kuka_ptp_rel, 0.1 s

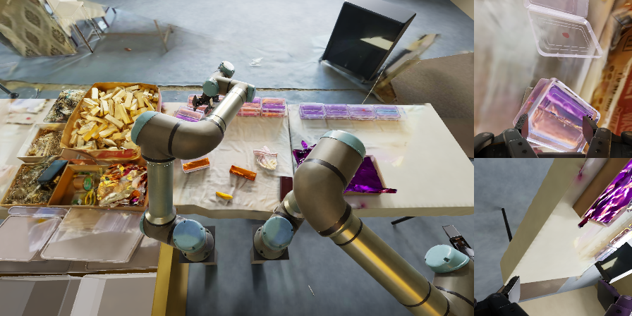R joints -42 -90 105 -101 -39 -65, -56 -745 313, 62 -48 -62, 78 50 39, 87. L joints 68 -61 77 -92 -62 -41, 676 173 179, -1 53 -85, -28 82 51, 66. Camera -161 1 1050, 51 -3 -86, -3 -100 1

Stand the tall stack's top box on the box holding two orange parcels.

L: PTP_REL {A1 -0.43, A2 0.09, A3 0.56, A4 -0.08, A5 1.07, A6 0.56}
L: GRIP(66.4)
